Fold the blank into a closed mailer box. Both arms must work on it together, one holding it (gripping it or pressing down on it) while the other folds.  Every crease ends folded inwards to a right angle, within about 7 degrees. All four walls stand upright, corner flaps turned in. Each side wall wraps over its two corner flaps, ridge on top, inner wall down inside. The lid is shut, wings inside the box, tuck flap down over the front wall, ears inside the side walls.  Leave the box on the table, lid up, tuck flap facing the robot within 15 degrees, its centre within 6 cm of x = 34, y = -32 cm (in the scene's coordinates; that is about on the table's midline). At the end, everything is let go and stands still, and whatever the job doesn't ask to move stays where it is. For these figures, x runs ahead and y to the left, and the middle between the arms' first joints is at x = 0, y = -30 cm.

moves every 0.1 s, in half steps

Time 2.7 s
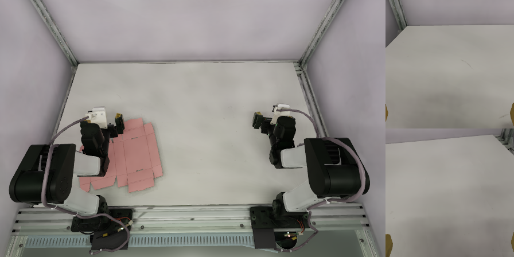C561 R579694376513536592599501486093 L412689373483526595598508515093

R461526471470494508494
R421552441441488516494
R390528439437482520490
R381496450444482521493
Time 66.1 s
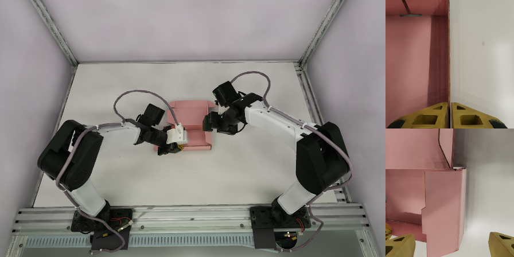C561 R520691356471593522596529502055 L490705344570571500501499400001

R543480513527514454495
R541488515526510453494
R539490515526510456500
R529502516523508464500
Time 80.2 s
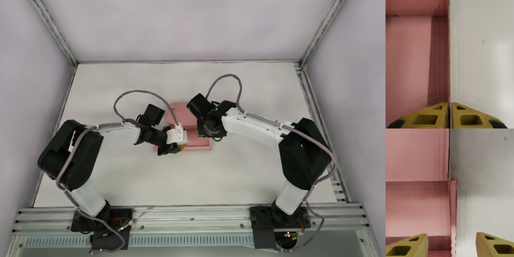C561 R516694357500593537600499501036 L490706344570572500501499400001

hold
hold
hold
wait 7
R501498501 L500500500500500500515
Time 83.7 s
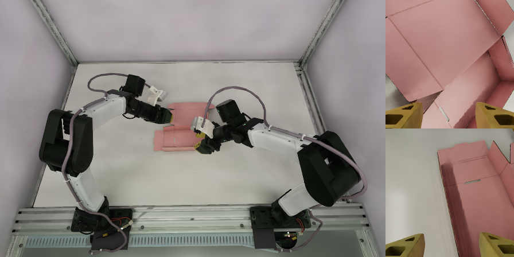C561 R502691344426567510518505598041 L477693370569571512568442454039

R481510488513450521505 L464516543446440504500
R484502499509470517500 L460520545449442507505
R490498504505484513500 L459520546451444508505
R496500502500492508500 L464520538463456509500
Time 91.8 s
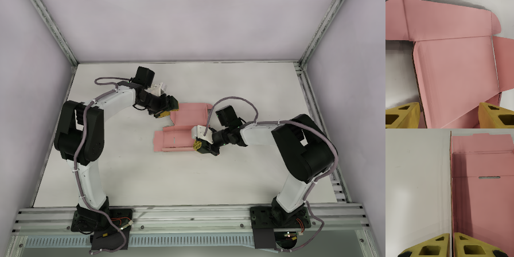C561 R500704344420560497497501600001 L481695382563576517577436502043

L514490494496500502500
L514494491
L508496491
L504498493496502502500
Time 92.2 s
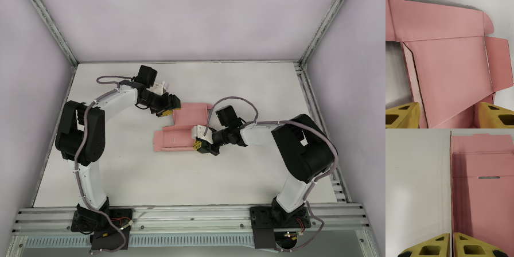C561 R500704344420559497497501600001 L483694382563576517577436502043

L500500492
L500502492494502503500
L500502492494502503500
L500502492494502503500
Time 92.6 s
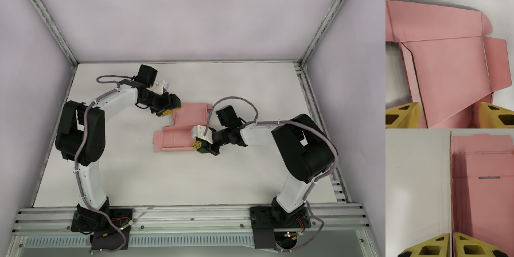C561 R500704344420559497497501600001 L483693382563576517577436502043

L498504490494500503500
L498508490
L498508493
L498506496
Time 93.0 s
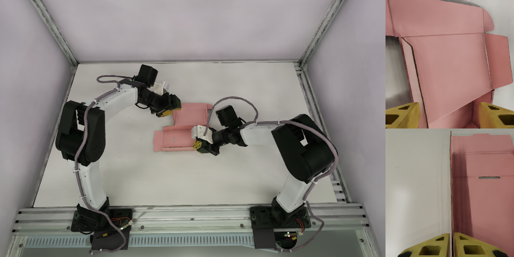C561 R500704344420560498497501600001 L483693381563577515577436503043

L499504499
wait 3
L504500501
L507500501
L507500501
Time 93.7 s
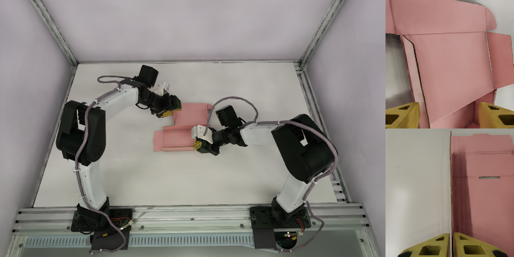C561 R500704344420560498498501600001 L484694380562577514578437503043

L506498503
L503496503
L502496504
L502496504
L502496504
L502496504
L502496504
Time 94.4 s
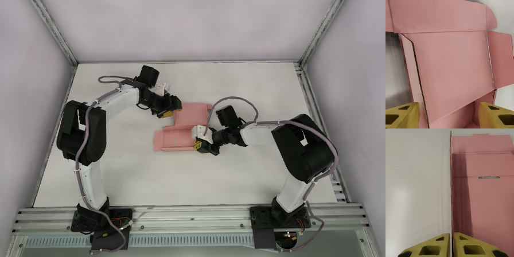C561 R500704344420560498498501600001 L484694380562577514578437504043

L502496504
L502496504
L502496504
L502496504
L502496504
L502496504
L502496504
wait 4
L504500501
L507500501
L504500498500502500500
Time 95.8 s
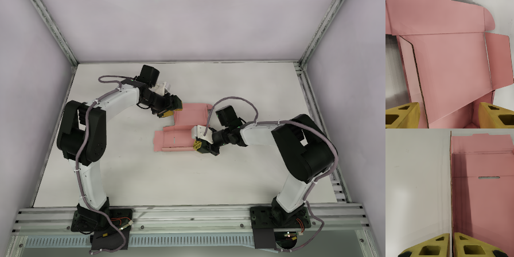C561 R500704344420560498498501600001 L485694380562577515578437503043

L500500497
L481496493500506497500
L466492487498510496500
L444496472495518485486
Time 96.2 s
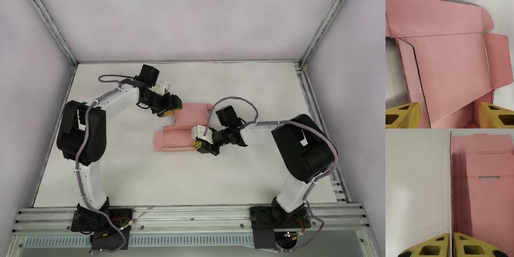C561 R500704344420560498498501600001 L484693381563577515577437501041

L425498459490522476486
L432502452487520476492
L445504445484520476484
L462504444484518479485
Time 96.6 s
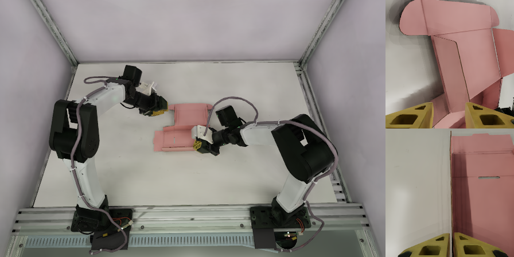C561 R500704344420560498498501600001 L472694381569572511572431498019

L466506446484516479492
L465512450481512482500
L468514453480510483500
L478514454480510486500
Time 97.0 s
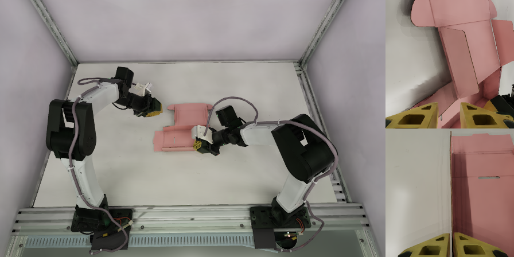C561 R500704344420560498498501600001 L467694379573568507569427496015

L482514458481506488500
L484510468483504489500
L482508472484502490500
L480510475484500490500
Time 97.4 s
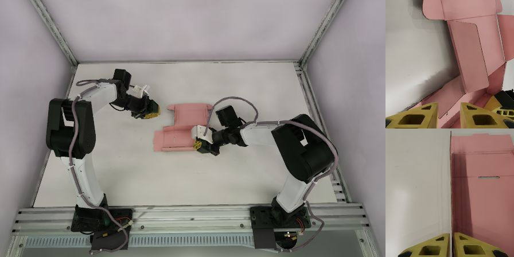C561 R500704344420560498498501600001 L466696378573568505568427497015

L483506478486500492500
L488502478487500490500
L494500475487500490500
L497500475487502490500
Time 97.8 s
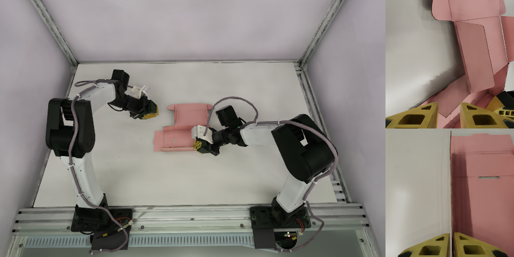C561 R500704344420560498498501600001 L464696378573568505568427498015

L497500475487502490500
L497498475487502490500
L497500477488502492500
L498500482491500495500
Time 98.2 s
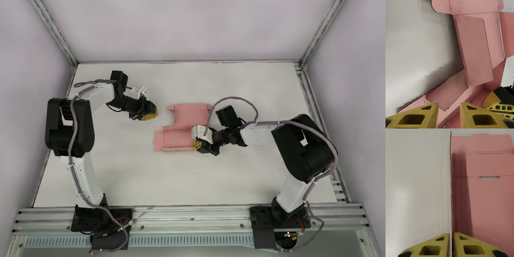C561 R500704344420560498498501600001 L463696377575566503566425501015

L501502487494500497500
L501504490
L500504492
L500502494
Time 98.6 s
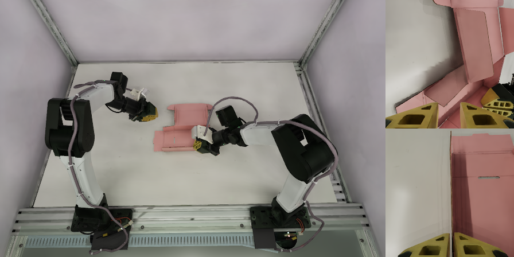C561 R500704344420560498498501600001 L463696375576565501565424502015

hold
hold
hold
L503516525504500490486
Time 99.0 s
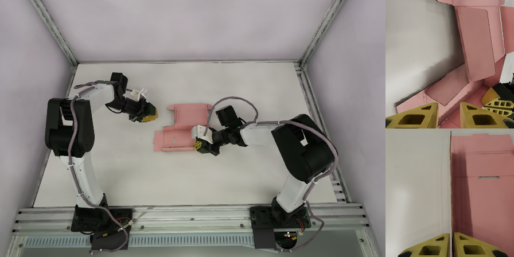C561 R500704344420560498498501600001 L463697375576565501565424503009

L507536548508500480486
L507544559511498477500
L524540556512498484500
L544520547517496494500
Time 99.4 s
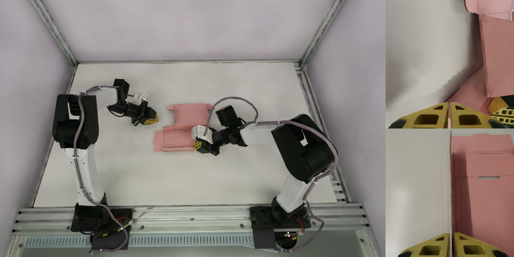C561 R500704344420560498498501600001 L464706378580560499559420507000

L551500516518498495500
L552496480514500497500
L541490451510500498500
L529466453514498497500
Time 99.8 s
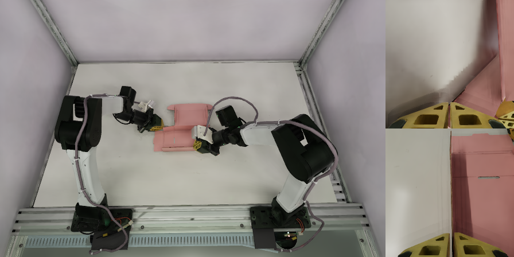C561 R500704344420560498498501600001 L470710370581559498559419508000

L529462464517496500500
L532466472517496500500
L541470489517496500500
L544472500517498500500
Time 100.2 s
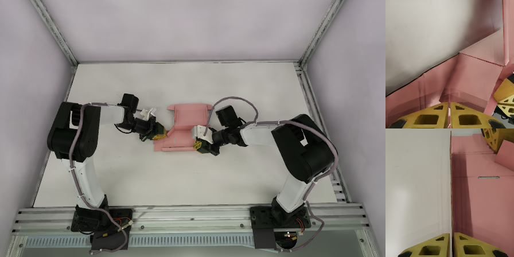C561 R500704344420560498498501600001 L474709360581558497558419509000

L541474512518498501500
L536474518518498501500
L523476516517498502500
L513476515517500502500
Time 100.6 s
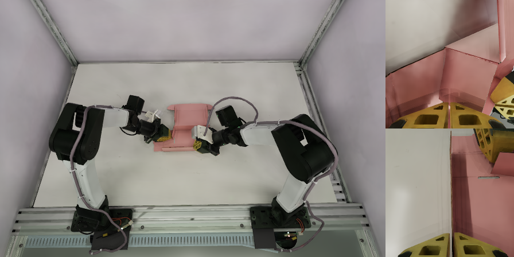C561 R500704344420560498498501600001 L478709358582557496557419508000

L482476513518502504500
L456476514520504502500
L438476493520502502500
L426476473517500502500
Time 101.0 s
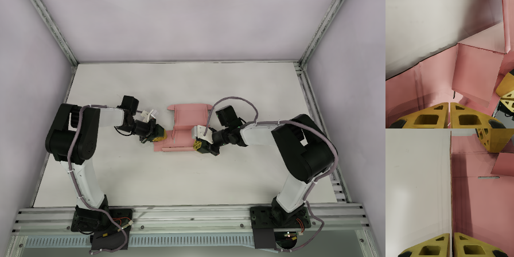C561 R500704344420560498498501600001 L471709357581558498558419506000

L445474467514502500500
L462474453514502500500
L469476443514500500500
L487476427511496500500
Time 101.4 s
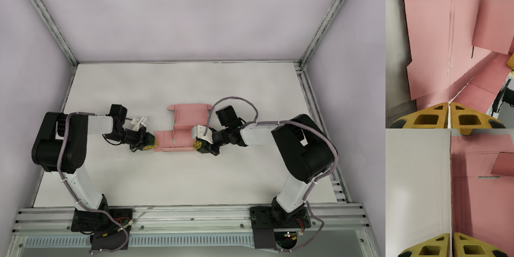C561 R500704344420560498498501600001 L464708349581559499559419505000

L504474432511494500500
L534476455513496498500
L556480479513496498500
L554484524514500500500
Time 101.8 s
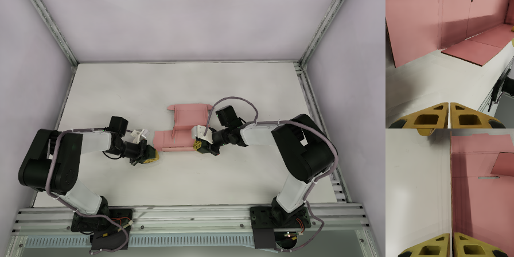C561 R500704344420560498498501600001 L468707334581558497558419507000

L538486561513500501500
L523486597514496502500
L521490611514496502500
L525494598511494503500
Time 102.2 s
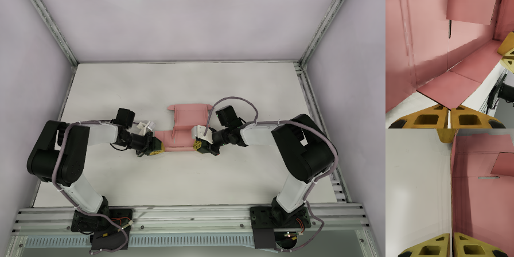C561 R500704344420560498498501600001 L472706342582557498557418505000

L529496586509494503500
L533496567507496504500
L535494559510496504500
L534496543513498504500
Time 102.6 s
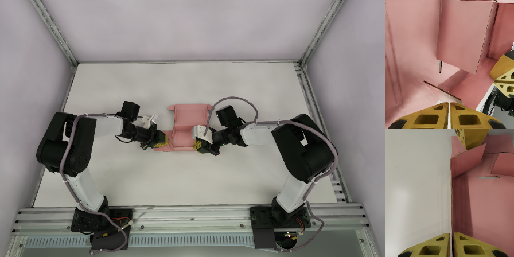C561 R500704344420560498498501600001 L476706350582557498557418507000

L526496536513498504500
L508498530511500505500
L493498524511502505500
L467496521509502508514
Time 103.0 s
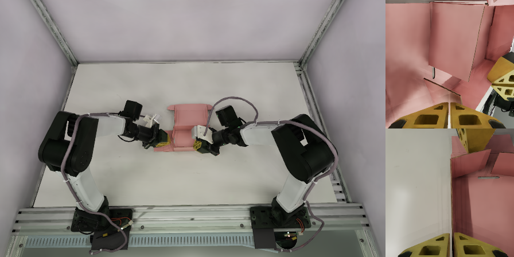C561 R500704344420560498498501600001 L477705351582557497557418505002

L444496515509500511507
L440494514506498517516
L449490510506498522510
R499498501 L463482507508502524522
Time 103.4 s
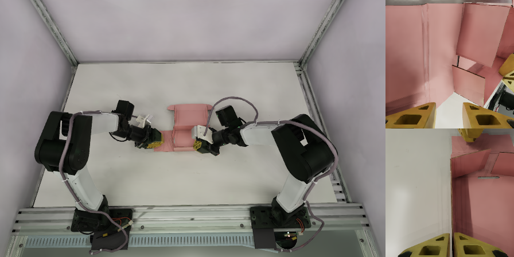C561 R500704344420560498498501600001 L470706351580560497560420508019

R497496500500498503500 L466472509512502525515
R497492500499498507500 L462466514513502527523
R496488502500498511500 L459464514513500527516
R499486501500498517500 L461466515513500527523
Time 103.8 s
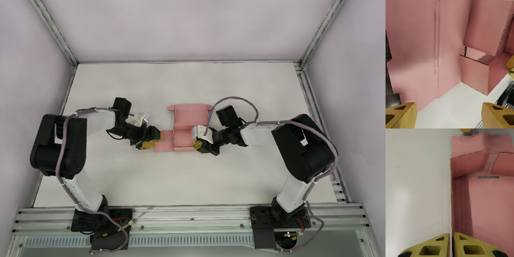C561 R500704344419559498498501600001 L465704350574568496568427507052

R499484501502498518500 L461468515513500527516
R496484502502498516500 L469472518513500521508
R499486501500500514500 L479482522515498519515
R499488501500500514500 L486490526516498518515
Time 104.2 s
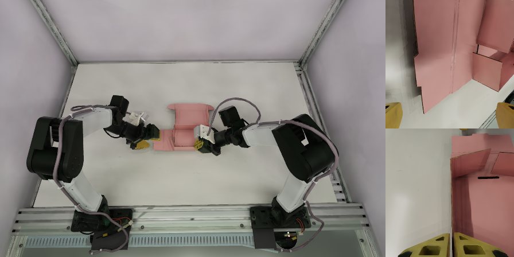C561 R501703344416554498497500600001 L462703349569572497573431506074

R499488501499500513500 L489492526517498517508
R499492501500500508500 L498492523514498514509
R499494501 L502494521514498511508
R500496500 L506496520513500510500
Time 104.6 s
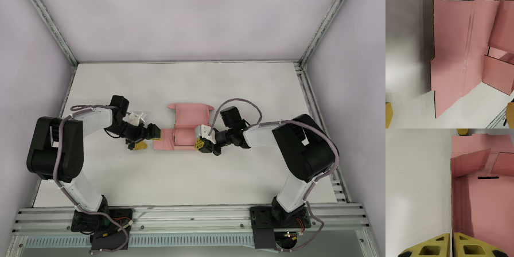C561 R501703344415552498498500600001 L461704349566575497575434506086

L507498518513500510500
L505498518513500510500
L500498520512498508500
L500496520513498507500
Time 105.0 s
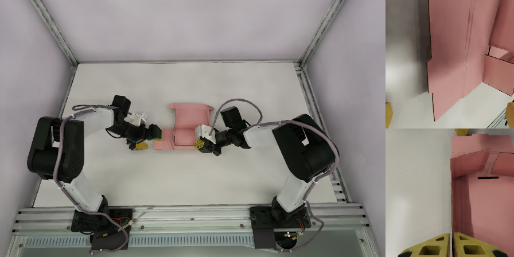C561 R501703344414552498498500600001 L462704349566575496575434505086

L500496520513498507500
L500496520512498508500
L499496518512498508500
L499494518511498505500
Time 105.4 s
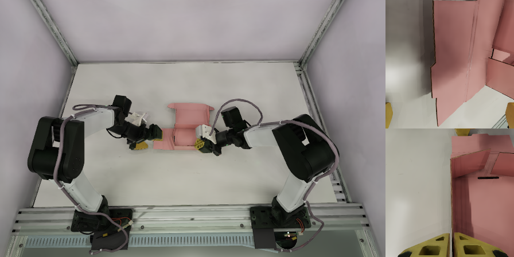C561 R501702344414551498498500600001 L462705350564577497577436504086

L499492516510498504500
L500492511507498501500
L500494506
hold
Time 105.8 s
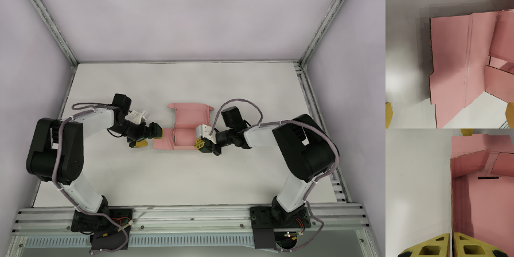C561 R501702344414551498498500600001 L462704352563577501577437503086

hold
hold
L518500504500498500500
L537500508500494500500
L553500511
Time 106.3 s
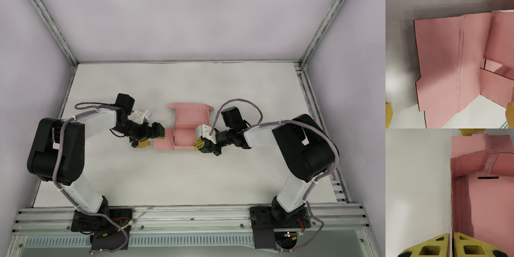C561 R501702344414551498498500600001 L464704352563578501578437503086

L557500513
R500502500497500497500 L554502519497494500500
R503506500 L557504524
R501510499497500489500 L549500527497496500500
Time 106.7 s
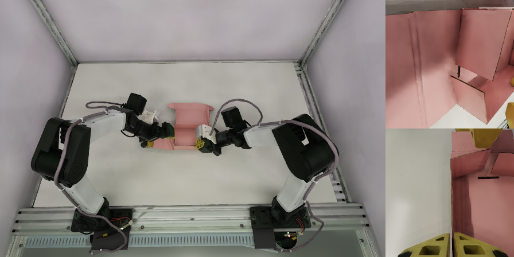C561 R501702344414551498498501600001 L475703352563577501577437503086

R503516497497502483500 L543498527496498502500
R500518497497502477500 L530490523
R500518503499502475500 L520480519
R497514503502500477500 L523480519496498499493
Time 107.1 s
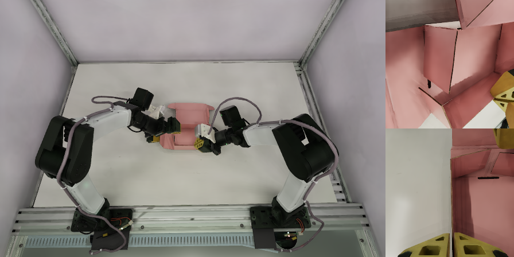C561 R501702345416554498498501600001 L479699356563577503577437502085

R497514500501500482500 L534482519494500494493
R500516494498500484500 L537490513494502494494
R501512496500500489500 L531502508491502497500
R500508500501500490500 L501512496486502509500
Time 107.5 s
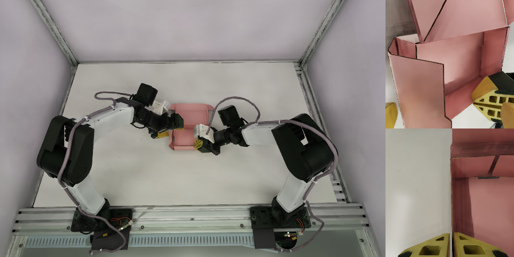C561 R500703344417556497498502600001 L483695358564576505576436501078

R500508500501500490500 L477512486485500519500
R500508500501500490500 L457500487491496533491
R500506500503500491500 L443492490500492544491
R501504501501500493500 L449480501512490545491
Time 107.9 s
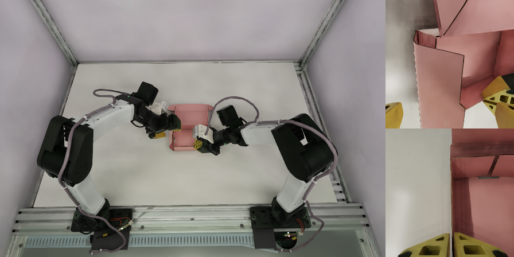C561 R500704344419558497498502600001 L480696357556583503583444505070

L461468509524488545495
L469466512528486543493
L469470515528484543495
L465474514527482545492
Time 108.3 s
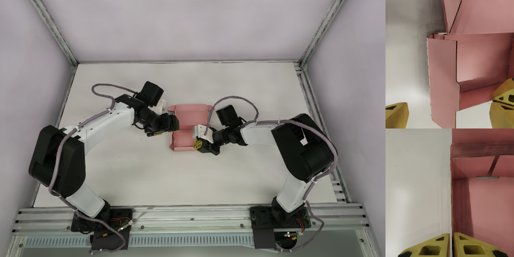C561 R500704344420560497497501600001 L477691356537591518593462501059

L462474516527482545495
L461480515525484546494
L458486515524488548500
L461492515524490548494
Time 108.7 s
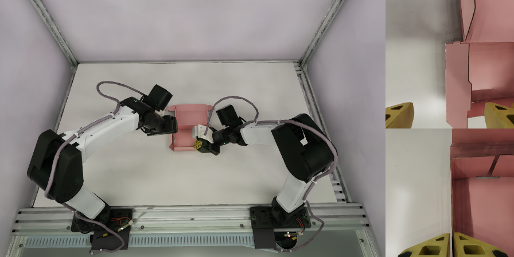C561 R500704344420560497497501600001 L474690356518594529598481501052

L464494515522492546500
L475508515518492536500
L482524516513494529500
L489536512506494520500
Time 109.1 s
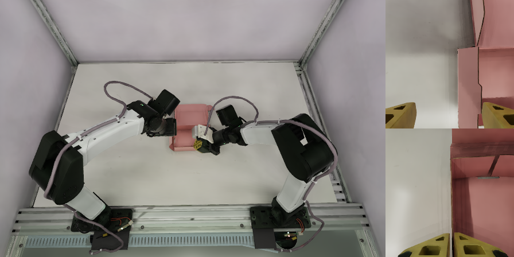C561 R500704344420560497497501600001 L473690357505592538600494500049

L495548509502494516500
L497554506499494513500
L503546506499494510500
L509534508500494508500
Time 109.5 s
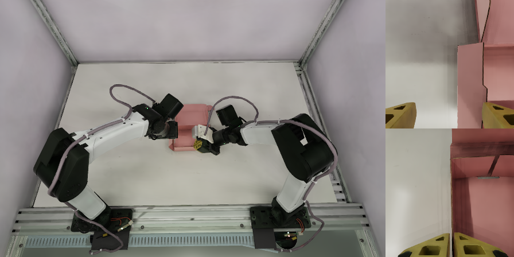C561 R500704344420560497497501600001 L474694356502593537600497501049

L510528510500496508500
L510526510499496510500
L513522512500496508500
L512516514500496508500
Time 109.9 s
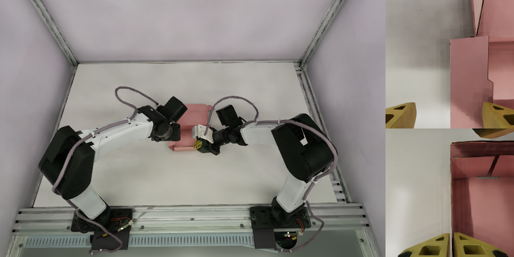C561 R500704344420560497497501600001 L476696355501593536600498501049

L509510517502496507500
L505510518502498507500
L499512516503498508500
L498512514502498510500
L498512514502498510500
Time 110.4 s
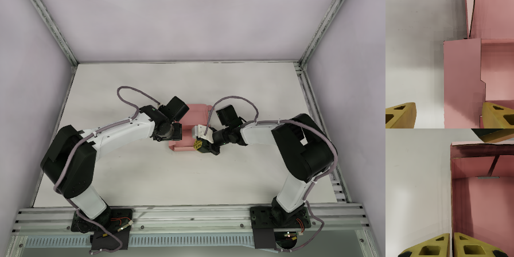C561 R500704344420560497497501600001 L477696355502593536600498501049

L498512514502498507500
L497512511502498507500
L497506506
L500500506
